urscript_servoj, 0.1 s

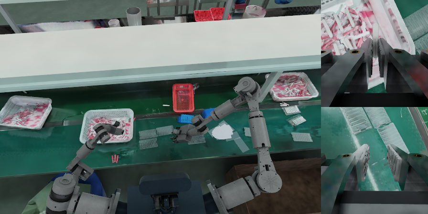R joints 14 69 -23 -110 48 37 64, 409 -95 141, 36 41 -84, 90 -39 20, 26. L joints 45 87 -67 -108 -30 109 -32, 484 245 124, 38 -19 -90, -44 -90 0, 7. Camera -144 17 1295, 56 -4 -83, -8 -100 -1
servoj([0.2364, 1.2045, -0.4090, -1.9140, 0.8351, 0.6466, 1.1210]) # right
rq_move(173) # right
servoj([0.7794, 1.5217, -1.1647, -1.8911, -0.5160, 1.8967, -0.5669]) # left
rq_move(234) # left

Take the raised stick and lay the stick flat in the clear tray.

servoj([0.3226, 1.2151, -0.5165, -1.9338, 0.7964, 0.5556, 1.1106]) # right
rq_move(171) # right
rq_move(246) # left
